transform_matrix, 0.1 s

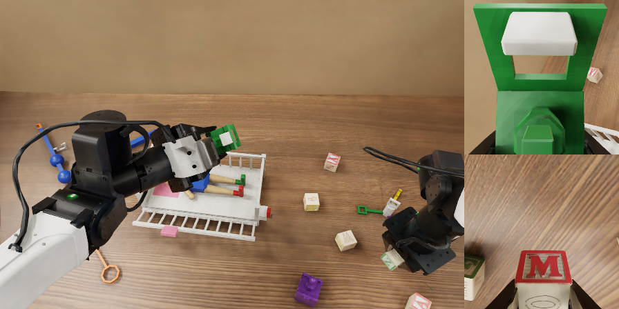R 254 -281 72, 3 6 -100, -86 -51 -5, 29. L 361 59 267, 61 -76 -22, -69 -37 -62, 39. Camera 7 -5 703, 60 6 -80, 5 -100 -4
right matrix: 0.510 -0.860 0.025 0.254 -0.859 -0.509 0.057 -0.281 -0.036 -0.051 -0.998 0.072; gripper: 0.029
left matrix: -0.387 -0.694 0.607 0.361 -0.529 -0.372 -0.763 0.059 0.755 -0.616 -0.223 0.267; gripper: 0.039

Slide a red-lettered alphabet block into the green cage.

right matrix: 0.500 -0.860 0.101 0.277 -0.865 -0.489 0.117 -0.268 -0.051 -0.145 -0.988 0.118; gripper: 0.018
left matrix: -0.356 -0.756 0.549 0.362 -0.445 -0.380 -0.811 0.025 0.822 -0.533 -0.201 0.239; gripper: 0.027
